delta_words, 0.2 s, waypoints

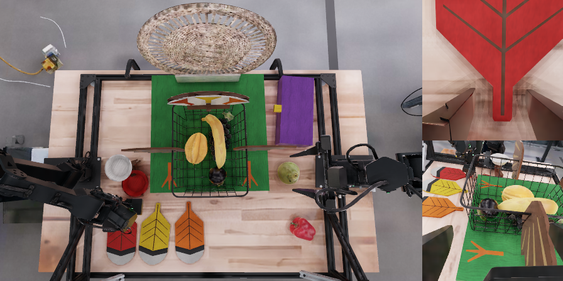R 217 613 1, -88 48 0, -8 -13 99, 79. L -317 906 -127, 0 97 -23, -100 0 1, 40. Camera 920, 1 99 13, 100 -1 0

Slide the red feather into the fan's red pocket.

R right 0 tipaway 0 open 1 L left 1 down 1 ccw 1 close 40
